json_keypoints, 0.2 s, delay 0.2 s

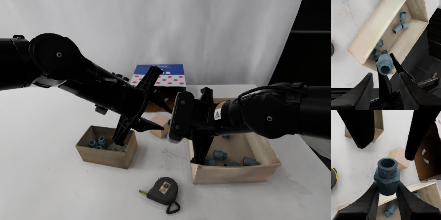R 263 -68 184, 54 46 -71, 84 -20 51, 23. L 245 -15 233, 28 -65 -71, 57 -48 67, 34. Camera -33 -29 482, 77 1 -63, 1 -100 -1
{"right": {"points": [197.8, -123.0, 269.1, 244.6, -64.2, 173.1, 280.6, -72.6, 195.1]}, "left": {"points": [211.6, 62.8, 318.1, 260.7, -28.1, 251.4, 229.6, -2.4, 215.4]}}

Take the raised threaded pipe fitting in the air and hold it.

{"right": {"points": [197.3, -122.5, 269.4, 253.8, -65.6, 179.5, 270.5, -69.5, 189.8]}, "left": {"points": [215.1, 52.7, 307.0, 262.5, -39.6, 240.8, 231.6, -13.8, 204.8]}}
